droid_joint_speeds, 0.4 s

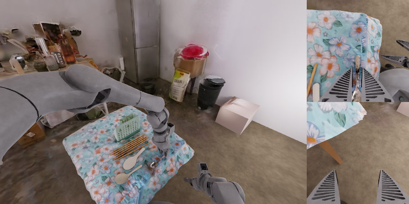R joints -67 0 1 -101 1 -54 -1, 438 -235 -124, 51 -1 -86, -2 -100 0, 119. L joints -41 6 126 -71 -127 44 18, 504 -34 47, 12 -12 -98, -69 -72 0, 26. Base. Camera 40 27 721, 84 0 -54, 0 -100 0

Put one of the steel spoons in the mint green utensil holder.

[0.00, 0.00, 0.00, 0.00, 0.00, 0.00, 0.00, 0.01, 0.02, 0.00, 0.00, 0.00, 0.03, -0.01, 0.01, 0.78, 0.000, 0.000, 0.000]
